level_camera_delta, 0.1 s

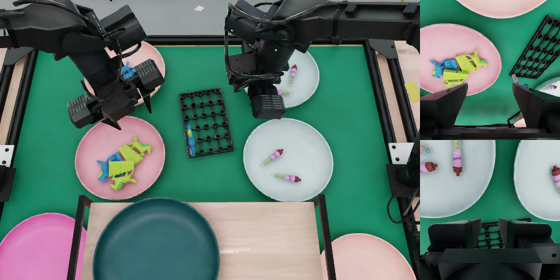R 97 675 391, -20 98 -9, 9 -7 -99, 24. L -157 641 325, 29 92 -25, 87 -15 46, 67. Camera 749, 0 92 39, 100 0 0

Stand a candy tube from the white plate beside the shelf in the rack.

R508501508502502490501 L495506488506506506501
